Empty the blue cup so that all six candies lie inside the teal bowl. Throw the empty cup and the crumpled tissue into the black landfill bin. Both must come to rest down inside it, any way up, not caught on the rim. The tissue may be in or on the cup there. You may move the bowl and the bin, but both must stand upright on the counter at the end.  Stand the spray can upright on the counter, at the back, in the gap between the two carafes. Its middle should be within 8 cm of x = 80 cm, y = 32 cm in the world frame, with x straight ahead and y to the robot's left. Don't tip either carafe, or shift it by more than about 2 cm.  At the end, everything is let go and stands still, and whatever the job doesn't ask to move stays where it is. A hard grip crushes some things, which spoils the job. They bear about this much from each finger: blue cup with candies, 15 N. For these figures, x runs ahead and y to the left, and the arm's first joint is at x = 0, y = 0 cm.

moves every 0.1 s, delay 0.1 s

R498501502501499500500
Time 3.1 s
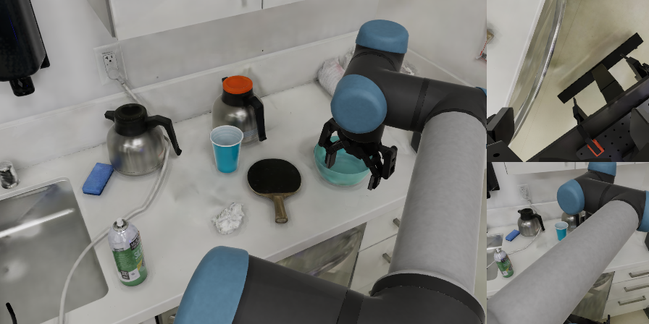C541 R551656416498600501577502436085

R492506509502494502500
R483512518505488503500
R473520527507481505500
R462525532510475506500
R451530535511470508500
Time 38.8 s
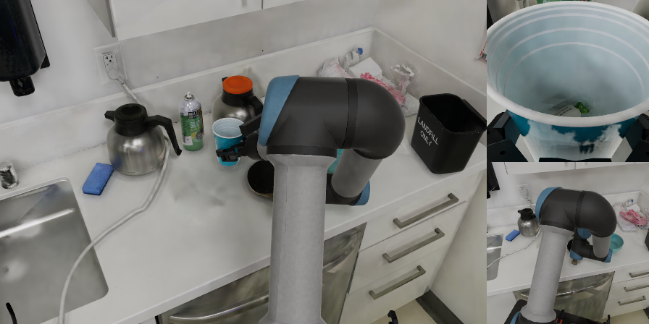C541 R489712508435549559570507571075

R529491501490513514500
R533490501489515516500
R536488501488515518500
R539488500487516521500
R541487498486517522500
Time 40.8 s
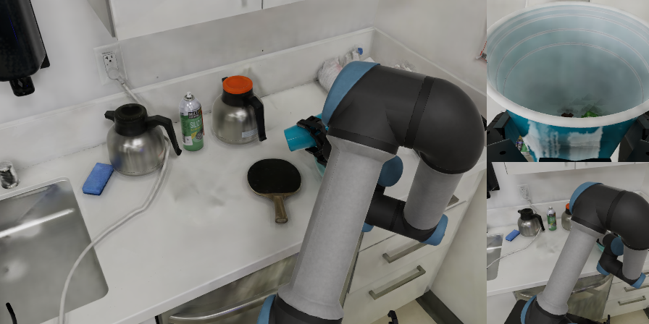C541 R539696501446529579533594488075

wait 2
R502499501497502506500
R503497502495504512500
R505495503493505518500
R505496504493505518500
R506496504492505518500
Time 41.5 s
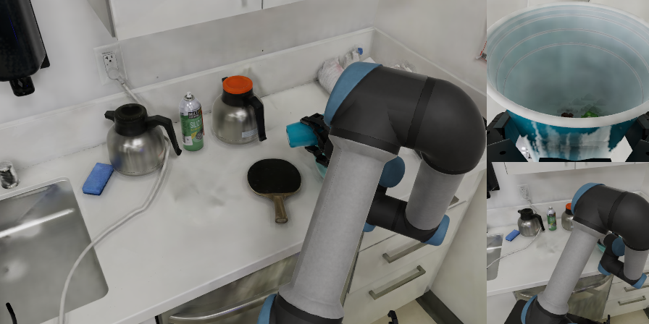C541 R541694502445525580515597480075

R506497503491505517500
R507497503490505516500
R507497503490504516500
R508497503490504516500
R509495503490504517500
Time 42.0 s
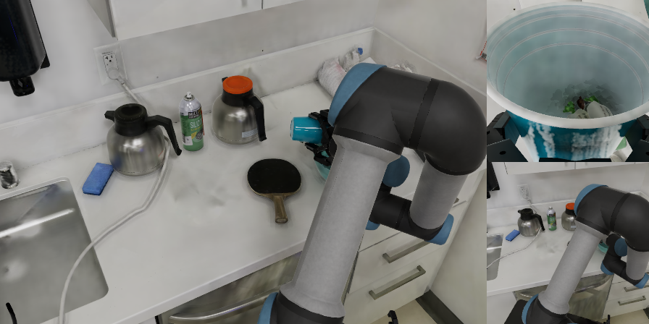C541 R544692504445522580486593465075

R509497503490504517500
R509496504490504517500
R509497503490504516500
R509498503489504516500
R510498503489504515500
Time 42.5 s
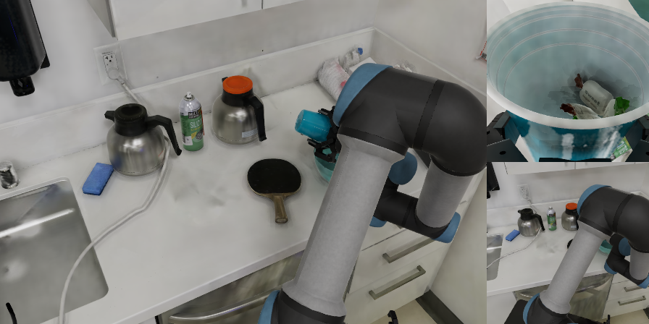C541 R548691505444521580463581454075

R510497503490504515500
R510497502490505515500
R508497501490504515500
R507498501491503513500
R506498501492503511500
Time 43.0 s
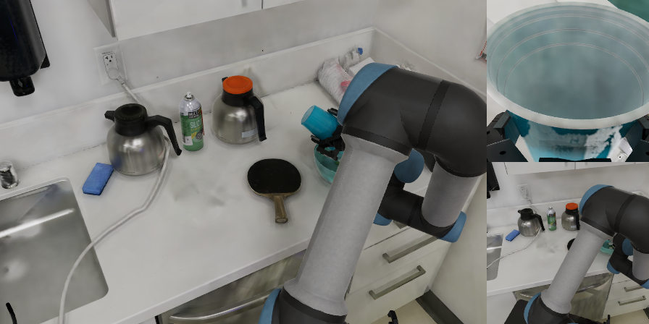C541 R551690506444521580444562445075

R506498501493503511500
R506498501493503510500
R506498501494502509500
R506498501493503510500
R506496500492503513500
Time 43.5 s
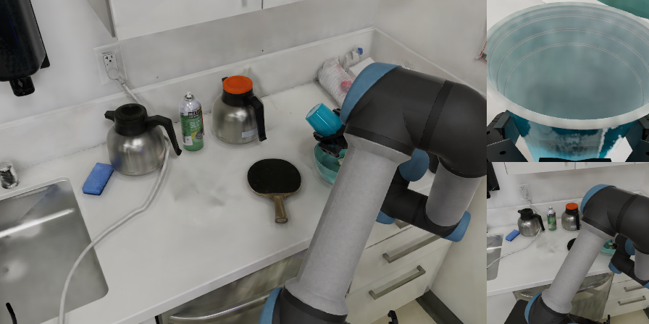C541 R554689506444521580433546442075

R506495500490504514500
R506495500490504514500
R504493500494503509500
R502492500497501504500
R500493500
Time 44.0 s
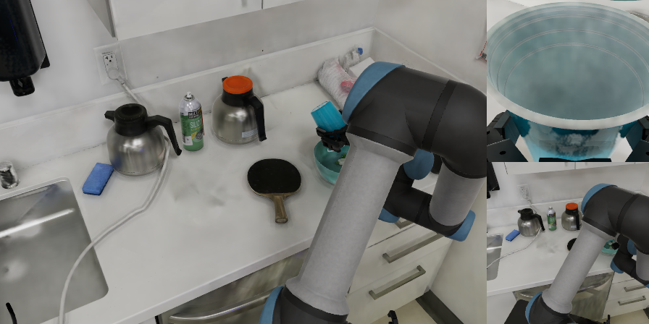C541 R556687506445521580424527441075

R500496500
hold
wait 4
R519496509499504500500
R567482531497515498500
R631460551495528495500
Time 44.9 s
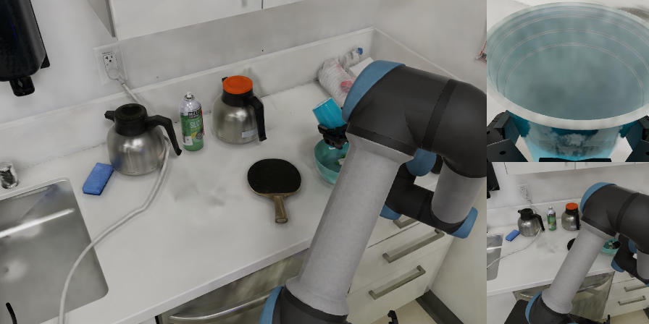C541 R570683513454524585419527448075

R605466538496522495500
R626452530496526495500
R642440518495530495500
R626444515496527496500
R600451500496522497500
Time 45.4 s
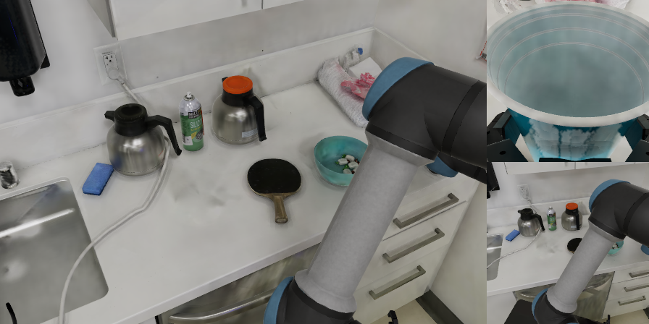C541 R625661524493532594407531482075

R567464496498515498500
R556469496499512498500
R515492498500503499500
hold
hold
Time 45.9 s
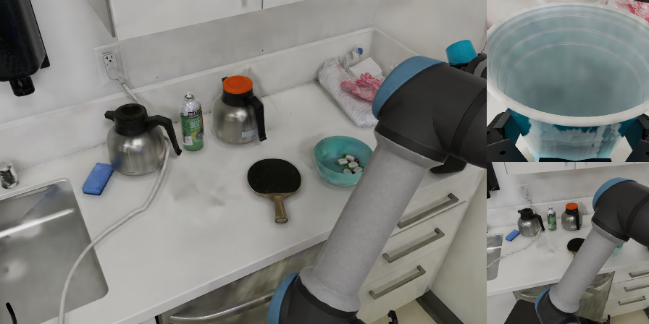C541 R642653523505534594406532494075

hold
hold
R502515501
R502550502
R501582501
R499579499
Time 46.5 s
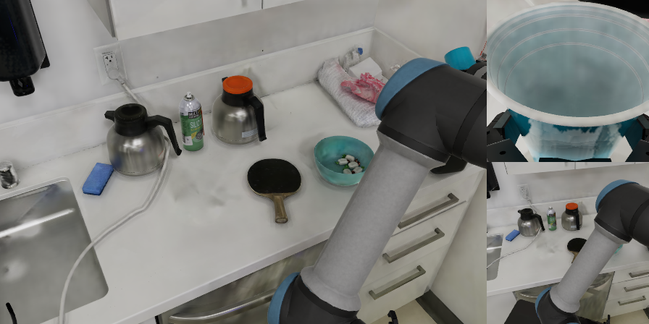C541 R642666524506534594406533494075

R498545499
R499516499
R500505500
R500505500
R500505500
R499505500
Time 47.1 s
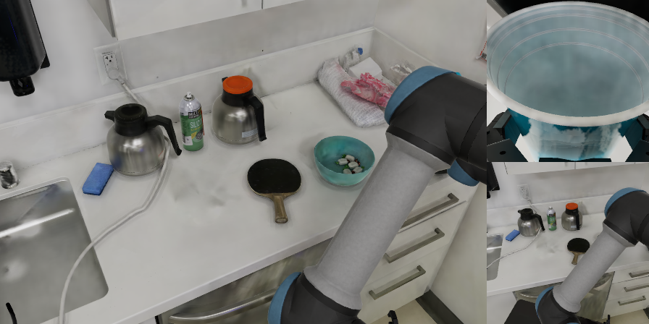C541 R642676523506534594406533494075

R499504500
R500502500
hold
hold
hold
R500500500500500500510
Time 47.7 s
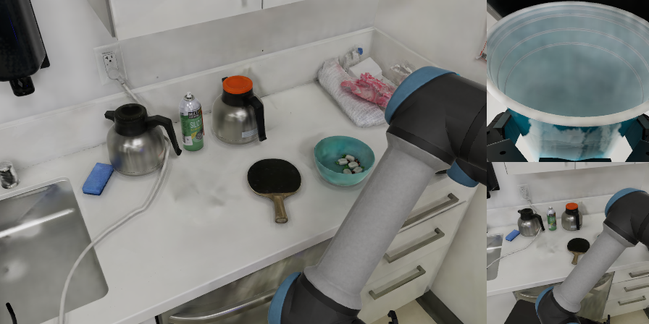C541 R642677523506534594406532494075

R500500500500500500510
R500500500500500500509
hold
hold
hold
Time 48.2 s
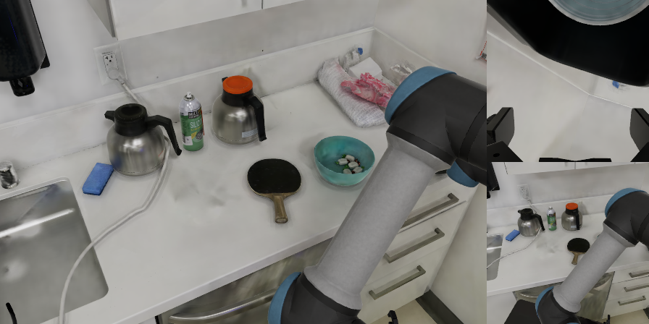C541 R642677523506534594406532494085

hold
hold
hold
hold
hold
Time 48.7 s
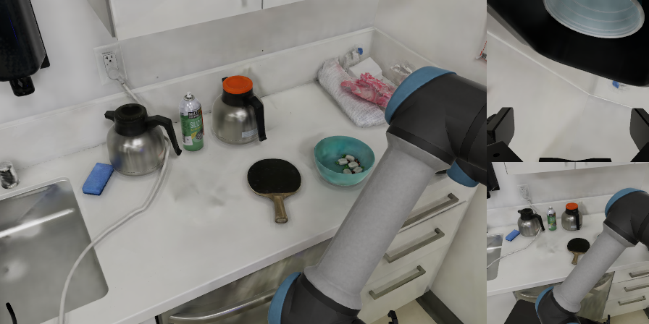C541 R642677523506534594406532494085

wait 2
R499500501499500500500
R498499502497500501500
R496496504495501501500
R493491505492501501500
R489489506490500500500
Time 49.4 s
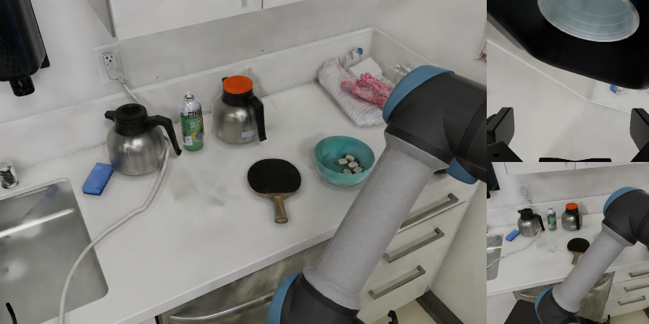C541 R641678524506540591405530493085

R485487505487499500500
R481486502486498500500
R476484499484498500500
R472483494483497500500
R468483490481497499500
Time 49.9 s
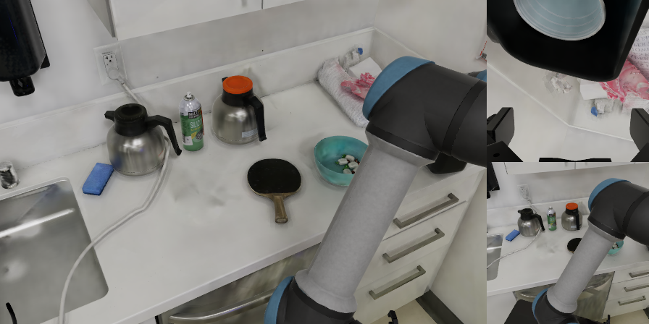C541 R632674524503561579405526483085

R466483484481496499500
R464482480481495499500
R463482475482494499500
R463481473483493499500
R465482471484493498500
